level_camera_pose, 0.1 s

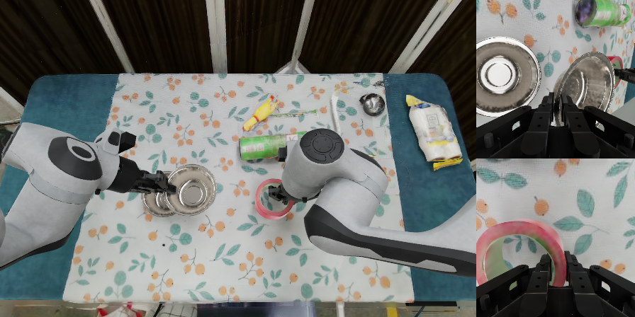R 137 781 222, -1 100 0, 100 1 -1, 14. L -171 710 228, 63 78 -1, 78 -63 -1, 9. Camera 850, 0 92 40, 100 0 0
R534695306499600500600501499014 L457677307563578499578437499009

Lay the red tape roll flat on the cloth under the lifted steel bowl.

R526695306500600500600500499000 L457677307563578499578437499000
